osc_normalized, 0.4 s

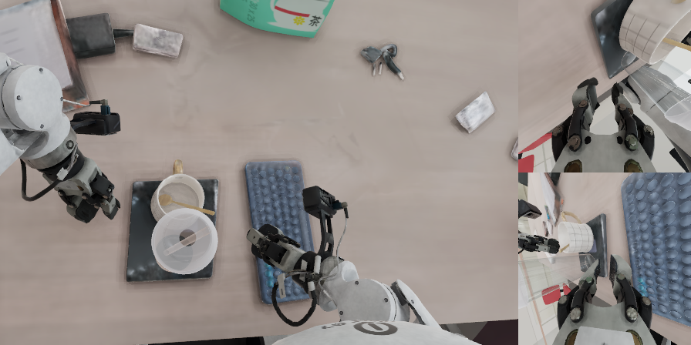R 267 -16 76, 56 50 -66, -12 -74 -66, 16. L 317 233 85, -40 -41 -82, -23 -82 53, 23. Camera 162 200 873, 25 -27 -93, -7 -96 26

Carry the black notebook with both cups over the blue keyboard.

[0.095, 0.093, -0.123, 0.000, 0.000, 0.000, 0.74, -0.070, -0.078, -0.147, -0.001, -0.006, 0.004, 0.63]
